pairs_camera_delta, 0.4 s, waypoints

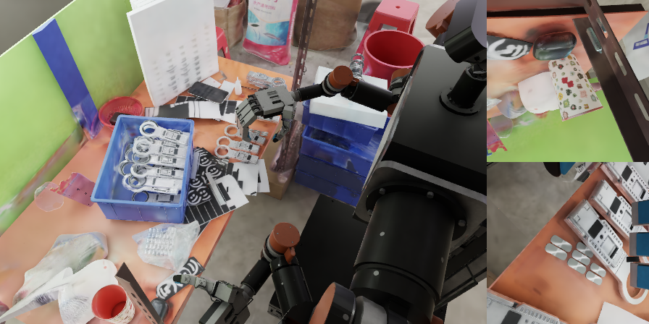R 77 -94 1303, -3 69 72, 96 21 -16, 69, tips -100 -54 143, -119 -140 144, -90 -154 141, -64 -172 138. L -167 338 858, -84 -14 52, -33 90 -29, 144, tips -105 35 147, -157 205 127, -127 222 126, -95 234 127. Camera 1039, 0 -59 -80

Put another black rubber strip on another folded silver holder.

R: position x=+0 y=+3 z=+5 rotation rx=-0.1 ry=+0.2 rz=-0.1 grip=+1 thumb thumb_x=-1 thumb_y=+0 thumb_z=+0 index index_x=+1 index_y=+1 index_z=+0 middle middle_x=+0 middle_y=+0 middle_z=+0 ring ring_x=+0 ring_y=+0 ring_z=+0 | L: thumb thumb_x=+0 thumb_y=+0 thumb_z=+0 index index_x=+0 index_y=+0 index_z=+0
